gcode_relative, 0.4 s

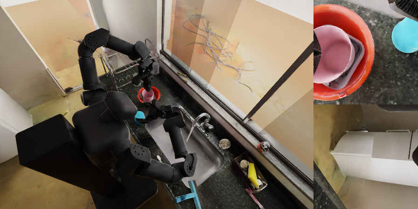R 192 113 271, -67 68 -31, 69 72 7, 95. L 370 227 288, 1 -1 -100, -34 94 -1, 0. Camera -12 -460 1181, 33 49 -81, 83 -56 0

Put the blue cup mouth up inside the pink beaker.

T1 G91 G1 X36.0 Y-7.9 Z-52.0 A-21.1 B-17.7 C5.1 S94.3
